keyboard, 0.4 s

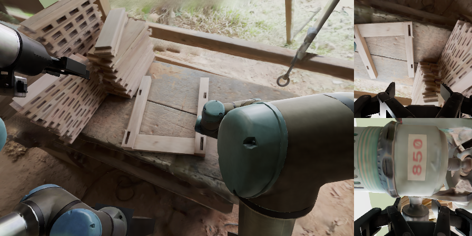R 335 644 230, 92 3 -38, 3 99 16, 62. L -317 327 352, 9 87 48, -99 1 17, 88. Camera 763, -6 86 51, 100 7 0

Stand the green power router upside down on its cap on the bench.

R> d4 f1 s7
